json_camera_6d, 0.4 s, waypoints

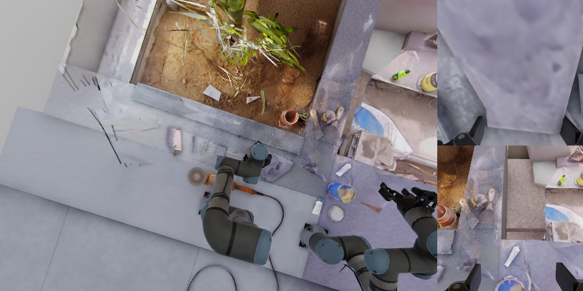R 713 170 987, 14 -43 89, 96 28 -2, 87. L 182 40 1415, -3 4 100, -61 79 -5, 87. Camera 1422, 0 -5 -100
{"right": {"position": [0.713, 0.170, 0.987], "rotation": [0.239, -0.858, -0.456, 0.961, 0.277, -0.018], "gripper": 0.087}, "left": {"position": [0.182, 0.040, 1.415], "rotation": [0.788, 0.615, 0.004, -0.615, 0.787, -0.048], "gripper": 0.087}}

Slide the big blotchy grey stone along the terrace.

{"right": {"position": [0.713, 0.170, 0.987], "rotation": [0.239, -0.858, -0.456, 0.961, 0.277, -0.018], "gripper": 0.088}, "left": {"position": [0.183, 0.039, 1.395], "rotation": [0.788, 0.615, 0.005, -0.614, 0.788, -0.045], "gripper": 0.088}}
